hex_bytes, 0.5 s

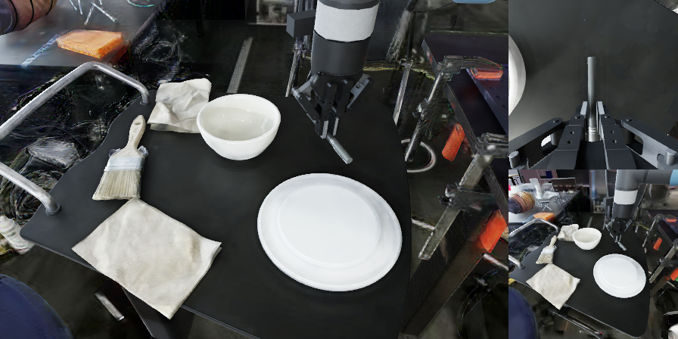R 114 344 455, 0 100 0, 94 0 35, 9. Camera 393, -1 70 72, 100 1 0

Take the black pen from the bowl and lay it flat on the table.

86E82683C800800800FFF
